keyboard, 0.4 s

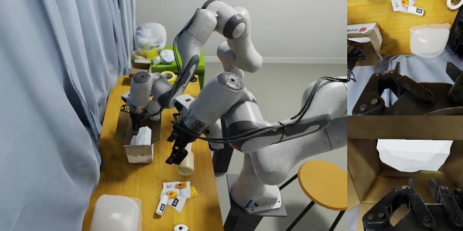R -191 944 797, -19 98 1, 3 1 -100, 36. L -17 683 483, -47 88 0, -4 -2 -100, 87. Camera 1084, 0 72 69, 100 0 0

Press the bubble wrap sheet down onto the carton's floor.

R> a4 f49 x1
